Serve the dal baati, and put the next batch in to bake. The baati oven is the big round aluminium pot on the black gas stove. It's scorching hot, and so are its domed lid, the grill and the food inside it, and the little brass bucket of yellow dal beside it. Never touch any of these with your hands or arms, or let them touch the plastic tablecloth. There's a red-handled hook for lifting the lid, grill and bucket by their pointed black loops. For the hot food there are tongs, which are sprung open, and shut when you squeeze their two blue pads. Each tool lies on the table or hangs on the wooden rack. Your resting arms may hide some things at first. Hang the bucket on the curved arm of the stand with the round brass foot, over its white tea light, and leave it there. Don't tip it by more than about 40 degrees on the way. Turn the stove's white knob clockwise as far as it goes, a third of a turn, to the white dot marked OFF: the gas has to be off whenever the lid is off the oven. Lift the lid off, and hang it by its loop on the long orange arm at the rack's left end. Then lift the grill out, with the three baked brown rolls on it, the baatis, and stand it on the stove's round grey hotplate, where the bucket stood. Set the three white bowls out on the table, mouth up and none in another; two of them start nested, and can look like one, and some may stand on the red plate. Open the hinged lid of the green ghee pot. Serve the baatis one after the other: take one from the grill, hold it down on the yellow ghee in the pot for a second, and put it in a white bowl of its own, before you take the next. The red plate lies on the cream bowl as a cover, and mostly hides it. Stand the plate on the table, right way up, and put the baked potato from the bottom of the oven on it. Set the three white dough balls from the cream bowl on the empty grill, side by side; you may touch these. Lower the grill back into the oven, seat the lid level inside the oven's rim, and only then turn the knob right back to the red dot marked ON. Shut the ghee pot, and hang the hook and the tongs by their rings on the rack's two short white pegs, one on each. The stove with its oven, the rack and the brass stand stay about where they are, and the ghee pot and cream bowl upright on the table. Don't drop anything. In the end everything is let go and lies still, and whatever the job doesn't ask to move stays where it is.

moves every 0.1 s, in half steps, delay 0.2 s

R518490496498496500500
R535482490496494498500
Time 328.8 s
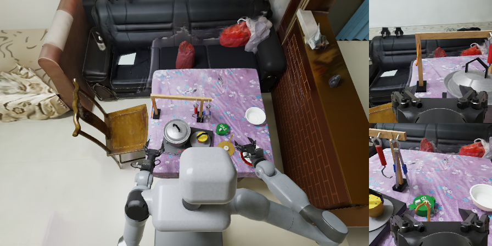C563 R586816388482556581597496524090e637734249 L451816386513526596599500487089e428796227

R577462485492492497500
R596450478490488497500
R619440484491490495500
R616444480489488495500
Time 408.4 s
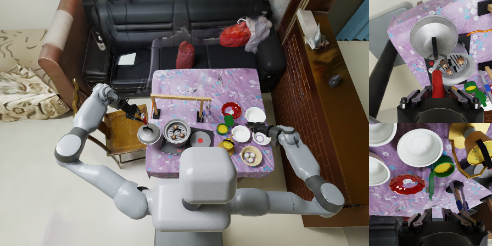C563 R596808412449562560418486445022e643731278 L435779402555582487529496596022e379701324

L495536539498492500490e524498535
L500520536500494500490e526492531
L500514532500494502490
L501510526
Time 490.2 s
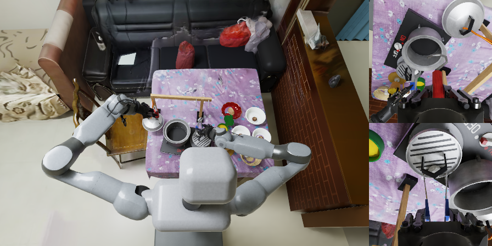C563 R518814408464572559415500448047e628734328 L455770409552582525462496592022e375692309

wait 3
R500478500
R500456500
R507424505502498502500
R517406506502496502500
R556406493502492502500
R588412479504488502500
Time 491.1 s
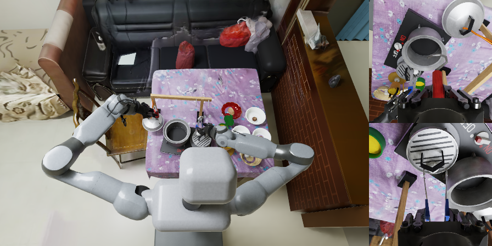C563 R520801407461573557417499444047e632731319 L455770409552582525462496592022e375692309

R619434467504492500500
R628450458502496500500e546500335
R631468452500498502500
R633474452502498502500
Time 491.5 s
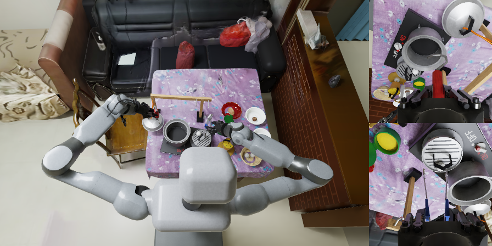C563 R537791399456573553423500437047e639730299 L455770409552582525462496592022e375692309

R637488451502498502500
R635498453502498502500
R638516459500498502500
R634530460498498502500
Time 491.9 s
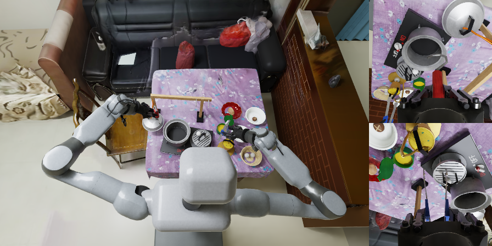C563 R561789388452572551427500431047e642733270 L455770409552582525462496592022e375692309

R628556462498500500500
R619572465498498500500
R605592467496496500500e493472475
R600602474496498500500e500472496
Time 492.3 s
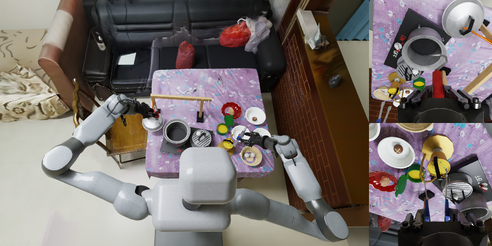C563 R587799380449571549432501427047e639733254 L455770409552582525462496592022e375692309

R585610474494498499500
R574606477496496498500
R552582484
R539562489
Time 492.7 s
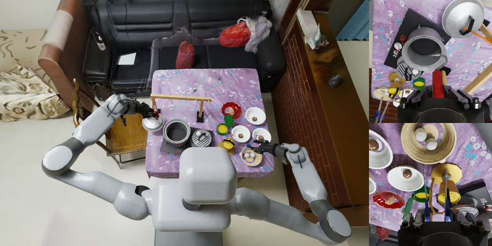C563 R601817377448571547434501425047e639730254 L455770409552582525462496592022e375692309

R518530496
R506512497
hold
hold
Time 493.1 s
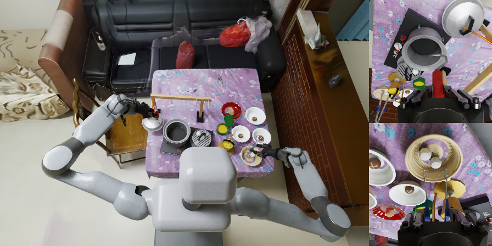C563 R606825375448572546434500425047e640730258 L455770409552582525462496592022e375692309

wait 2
R502512500498498502500
R504526500
R504540498
R502544498
R500538496
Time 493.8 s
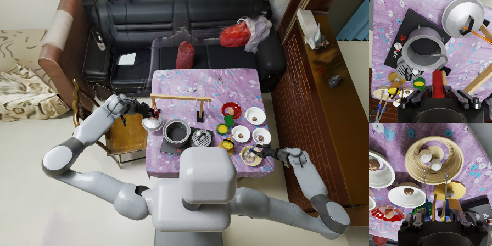C563 R606830375447572545435500424047e641730261 L455770409552582525462496592022e375692309

R500530498
R498516498
R500506498
R500500500500500498482
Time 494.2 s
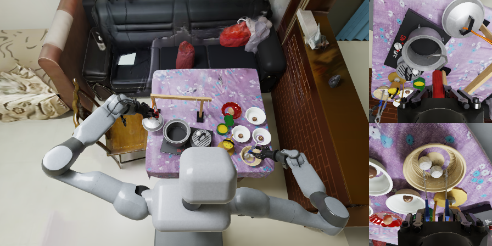C563 R606835375447572545435499424047e641730263 L455770409552582525462496592022e375692309

R500500500500500498482
R498498500500500500487
R500498502500500500492
R502498502500500500492
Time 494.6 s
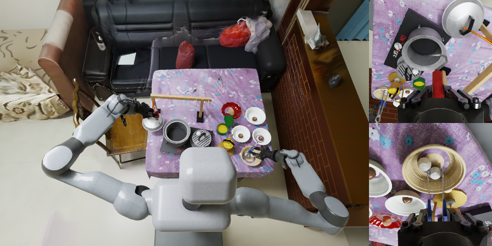C563 R606835375447572544435499424037e641730264 L455770409552582525462496592022e375692309

R502498500500500500492
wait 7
R498482500
R498464500
R486434504502496500490
R472416505502492500490
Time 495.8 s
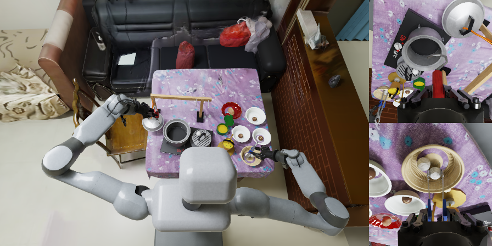C563 R606832374447573544435498424037e641730262 L455770409552582525462496592022e375692309

R455400508504488502490
R444398507504486502490
R432402506504486500490
R426406507504484500490
